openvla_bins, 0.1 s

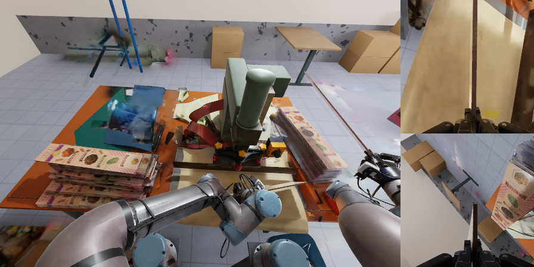R 698 83 684, 26 -53 81, -67 51 55, 8. L 163 301 786, -13 29 95, -17 -95 27, 7. Camera 920, 2 -68 -73

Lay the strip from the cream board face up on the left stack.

127 124 125 127 125 130 0 127 125 126 124 127 128 0
